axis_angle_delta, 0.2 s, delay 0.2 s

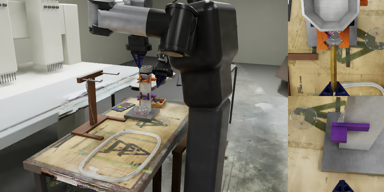R 287 -202 132, -15 78 -61, 96 26 9, 0. L 285 -12 272, 3 -18 -98, -98 -18 0, 5. Camera -344 993 497, 49 -82 -30, -86 -52 0

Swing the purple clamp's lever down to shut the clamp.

right position: -0.5 1.0 -0.1; rotation: 0.75 0.28 -0.59 7.5
left position: 0.1 -0.4 0.0; rotation: 0.77 -0.64 0.07 0.6; gripper: 0.0
